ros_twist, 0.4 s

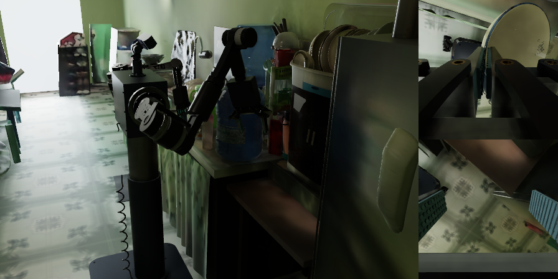R 308 -496 456, 29 -1 -96, 62 -76 20, 84. L 312 318 248, 0 -41 -91, 27 -88 40, 3. Camera -332 -1656 908, 35 87 -34, 93 -37 0

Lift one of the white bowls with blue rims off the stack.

right_twist: {linear: {x: 0.000, y: 0.000, z: 0.000}, angular: {x: 0.00, y: 0.00, z: 0.00}}
right_gripper: {position: 0.084}
left_twist: {linear: {x: 0.024, y: -0.299, z: -0.018}, angular: {x: -0.09, y: -0.17, z: -0.37}}
left_gripper: {position: 0.000}
